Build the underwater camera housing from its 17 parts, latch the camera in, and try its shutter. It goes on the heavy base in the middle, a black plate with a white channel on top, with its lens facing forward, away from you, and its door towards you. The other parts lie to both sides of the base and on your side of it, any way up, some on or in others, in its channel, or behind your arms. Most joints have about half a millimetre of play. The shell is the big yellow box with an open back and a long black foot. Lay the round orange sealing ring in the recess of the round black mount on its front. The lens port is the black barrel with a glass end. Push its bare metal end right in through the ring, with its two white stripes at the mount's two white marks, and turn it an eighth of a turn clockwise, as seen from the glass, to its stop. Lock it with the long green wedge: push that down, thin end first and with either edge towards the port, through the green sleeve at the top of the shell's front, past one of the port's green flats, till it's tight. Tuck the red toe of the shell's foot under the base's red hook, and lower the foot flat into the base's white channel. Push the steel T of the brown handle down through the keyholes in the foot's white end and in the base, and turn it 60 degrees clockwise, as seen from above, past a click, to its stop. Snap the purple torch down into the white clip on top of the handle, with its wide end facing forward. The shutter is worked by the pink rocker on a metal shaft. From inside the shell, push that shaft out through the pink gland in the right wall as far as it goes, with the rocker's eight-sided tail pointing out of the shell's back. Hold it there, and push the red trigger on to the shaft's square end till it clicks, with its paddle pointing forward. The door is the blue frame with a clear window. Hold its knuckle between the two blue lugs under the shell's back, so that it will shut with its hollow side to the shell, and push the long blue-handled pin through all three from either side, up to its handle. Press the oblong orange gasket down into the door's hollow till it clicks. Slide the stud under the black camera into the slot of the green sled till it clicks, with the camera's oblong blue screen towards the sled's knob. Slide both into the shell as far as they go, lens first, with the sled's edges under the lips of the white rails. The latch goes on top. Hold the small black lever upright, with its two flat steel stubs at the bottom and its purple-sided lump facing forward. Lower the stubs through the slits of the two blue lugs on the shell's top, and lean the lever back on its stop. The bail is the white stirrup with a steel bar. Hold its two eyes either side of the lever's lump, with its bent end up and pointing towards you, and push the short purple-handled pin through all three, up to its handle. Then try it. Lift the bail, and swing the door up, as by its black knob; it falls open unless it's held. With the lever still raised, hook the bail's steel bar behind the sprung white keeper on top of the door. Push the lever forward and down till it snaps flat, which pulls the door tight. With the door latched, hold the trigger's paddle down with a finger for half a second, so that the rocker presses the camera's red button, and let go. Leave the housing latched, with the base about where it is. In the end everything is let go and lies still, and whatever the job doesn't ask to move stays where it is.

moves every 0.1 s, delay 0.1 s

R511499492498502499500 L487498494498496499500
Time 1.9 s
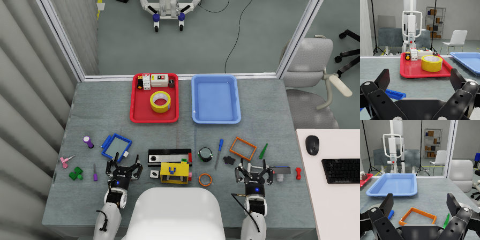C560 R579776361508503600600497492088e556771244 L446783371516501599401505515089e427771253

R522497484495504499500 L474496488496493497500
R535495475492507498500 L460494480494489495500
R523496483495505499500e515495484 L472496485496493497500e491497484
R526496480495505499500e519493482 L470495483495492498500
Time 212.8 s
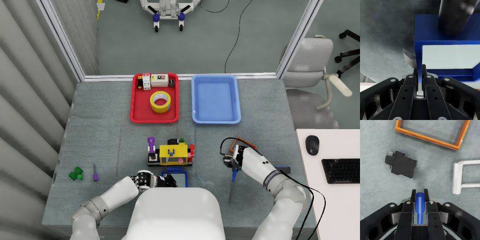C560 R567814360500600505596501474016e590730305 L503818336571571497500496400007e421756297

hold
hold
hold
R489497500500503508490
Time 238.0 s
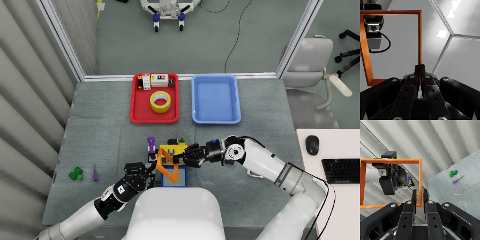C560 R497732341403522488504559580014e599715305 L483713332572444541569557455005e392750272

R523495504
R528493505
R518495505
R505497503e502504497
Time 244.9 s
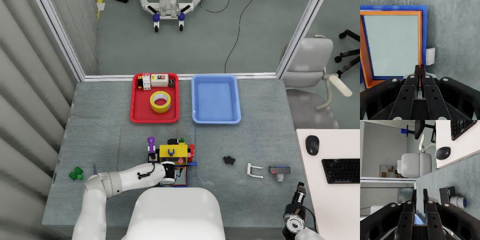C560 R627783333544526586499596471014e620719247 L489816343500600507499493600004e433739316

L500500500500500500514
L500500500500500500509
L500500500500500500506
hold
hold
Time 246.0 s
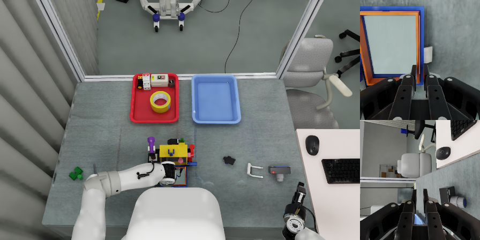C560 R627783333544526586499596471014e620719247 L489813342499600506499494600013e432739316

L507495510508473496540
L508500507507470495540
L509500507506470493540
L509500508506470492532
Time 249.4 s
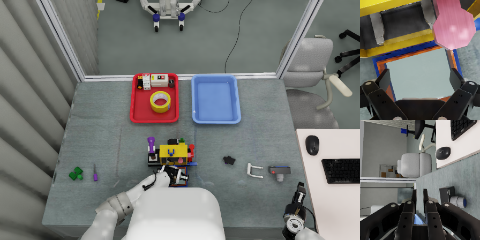C560 R627783333544526586499596471014e620719247 L496817357506594534403497524088e441756301

L500500500
hold
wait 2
R500508508494498500531 L500489499
R499516516489495499531 L500478498
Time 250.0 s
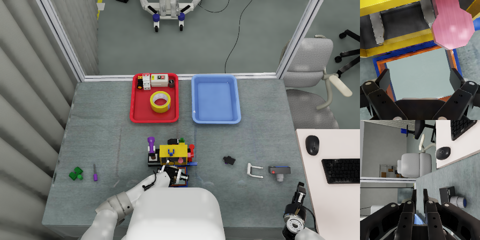C560 R627784333544528585499595469019e619719248 L496816356506594534403498524088e440756300

R500519524485493500520 L476483500508498495460
R500524527481492501505 L453493498515496491460
R501520529481492502500 L437504491515494492460e442521445
R500519527481492504500 L440504488516494493477e451517440
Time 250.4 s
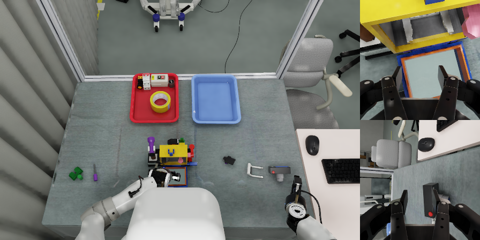C560 R627794342534551579503584445045e619721253 L486809357514587548402504521051e426759294

R500516525482493505500 L440507486514493495489
R500514524482494505500 L440507487513494498500
R498512523481495506500 L441506489512494500500
R497510522481496507500 L441507488511494501500
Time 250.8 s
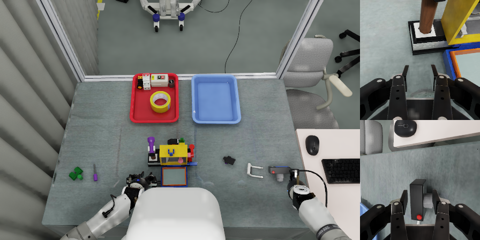C560 R627804349521575562504563422045e617724263 L462810354515572568401507514035e409762273

R496506518486498505500 L441506489511494501500
R496502515490500503500 L441507489511494502500
R497501509494500502500 L441508490511494503500
R498498506 L442509490510494503500
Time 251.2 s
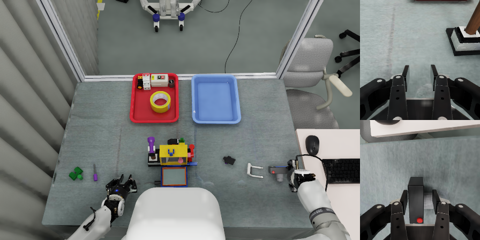C560 R626807355514588546502546411045e613727274 L439810352508557582400504507035e398758259

L442508490509494503500
L442508490509494503500
L442507491510494502500
L442508491510494502500
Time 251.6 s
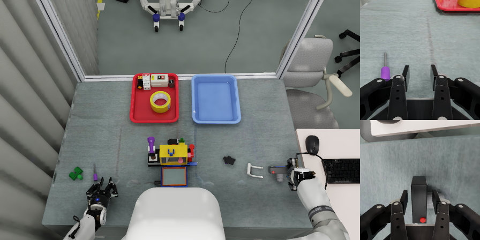C560 R626807355513588545502545411045e613727275 L416812350500543590400501499035e394755250

L442507491510494502500
L442506492510494502500
L453505493507495502500
L466503495505496501500
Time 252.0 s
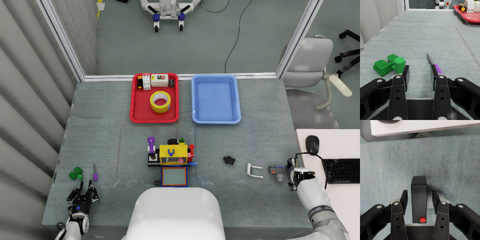C560 R626807355513588545502545411045e613727275 L393815347492529596400500492035e393754248

L484500499503498500500
L495501500
hold
hold
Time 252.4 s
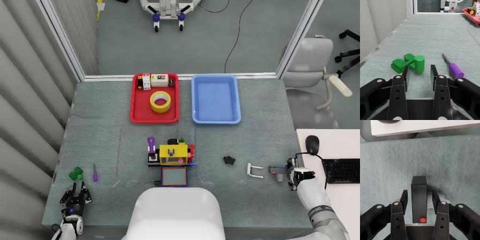C560 R626807355513588545502545411045e613727275 L386815346490526596401500490035e393754249

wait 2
L498501510
L497503518
L499503520
L500504517
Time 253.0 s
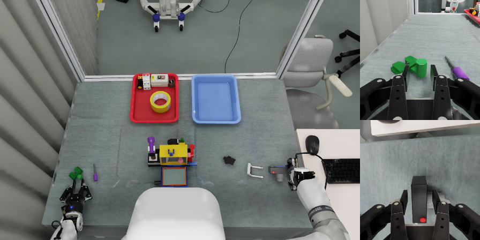C560 R626807355513588545502545411045e613727275 L385816351489525596401500489035e394755252

L500503512
L501502508
L501501503500500500466
L501501501500500500466
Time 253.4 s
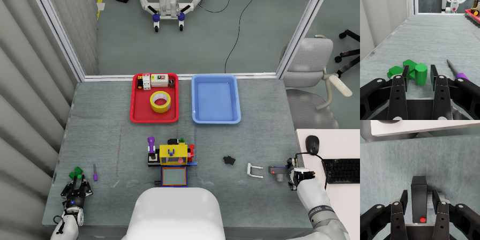C560 R626807355513588545502545411045e613727275 L385817355489525596401500489028e396757257

L501501500500500500479
L501501500499500500483
L501501500499500500483
L501501499500500500483
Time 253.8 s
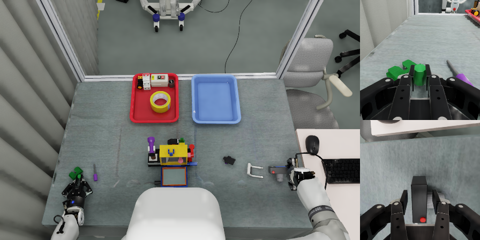C560 R626807355513588545502545411045e613727275 L385817355489525596401500488018e396757257

hold
hold
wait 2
L500496500
L500492500
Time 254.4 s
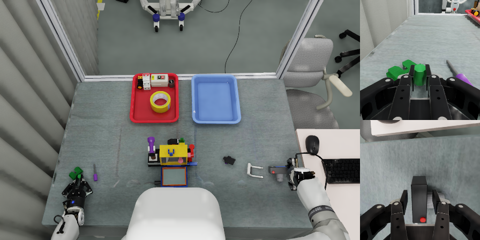C560 R626807355513588545502545411045e613727275 L386817355489525596401500489018e396756256

L498482500
L497474500
L497483500
L497494500
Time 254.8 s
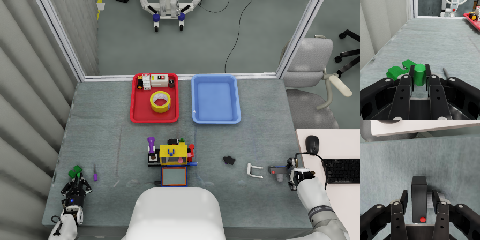C560 R626807355513588545502545411045e613727275 L386811355489525596401500489018e393754253

L497498500
L497498501
L498498501
L498498501
L498498501
L498498501
hold
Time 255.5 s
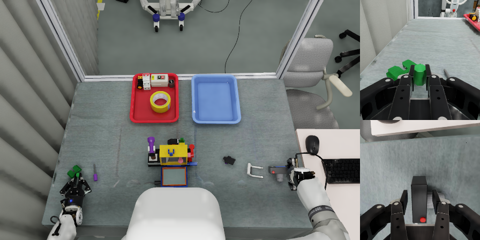C560 R626807355513588545502545411045e613727275 L386810355489525596401500489018e392753253

hold
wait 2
R502507505
R503515509
R500516510
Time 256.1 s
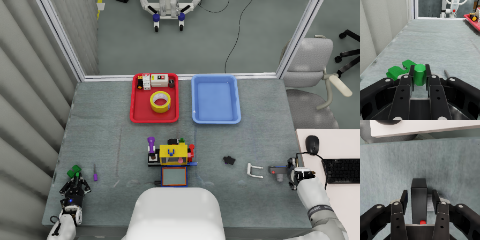C560 R627809356514588545502545411045e612728277 L385810355489525596401500489018e392753253

R500514508
R500510506
R499507505
R499504503501500500460
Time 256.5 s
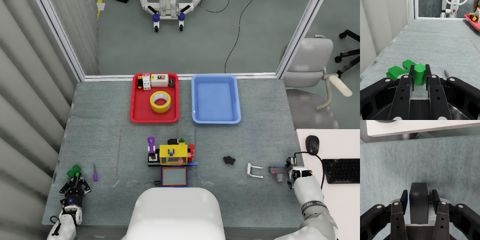C560 R628814359514588545502545411045e608731281 L385810355489525596401500488018e392753253

R498502501501500500460
R499501500500500500468
R499501499500500501470
R499501499500500501470
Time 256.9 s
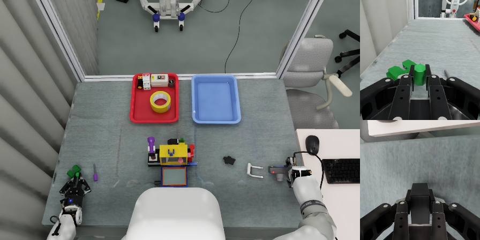C560 R628814360514588546502546411031e608732282 L385810355489525596401500488018e392753253

R500501499500500500470
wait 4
R500497499 L514493503499506503490
R500492499 L528486506499511506490
R501482500 L542479508500516509490
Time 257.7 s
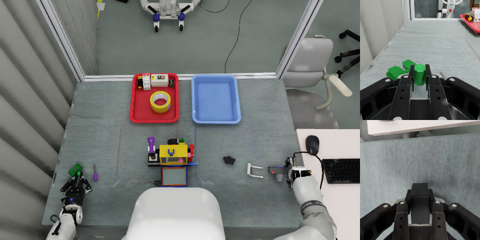C560 R627813359513588545502546411031e608731281 L389807356493525597400497494018e391752253

R502474502 L551476508499519511490
R487473507506488496490 L554473508500520512490
R472475512511476492490 L554471509501519512490
R464478509511472490490 L554472508501518512490
